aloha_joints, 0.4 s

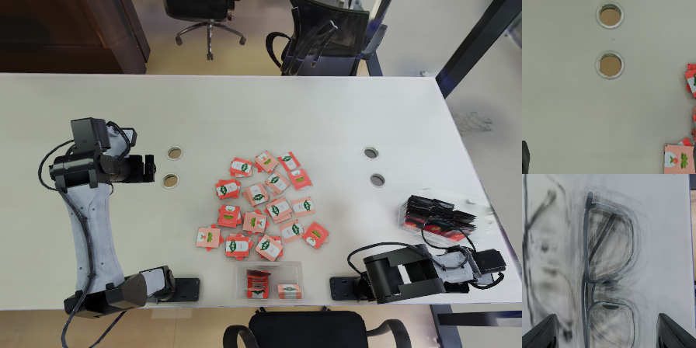R joints -81 68 34 -31 5 11, 28 -569 53, -1 -42 -91, -100 4 -1, 59. L joints 13 76 98 -84 5 10, 273 356 304, 48 1 -88, 2 -100 0, 98. Camera -88 38 969, 46 -3 -89, -1 -100 2
[0.221, 1.328, 1.707, -1.458, 0.095, 0.180, 1.00, -1.418, 1.195, 0.602, -0.547, 0.080, 0.184, 0.60]

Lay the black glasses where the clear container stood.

[0.221, 1.328, 1.707, -1.458, 0.095, 0.180, 1.00, -1.427, 1.353, 0.549, -0.356, 0.069, 0.154, 0.61]
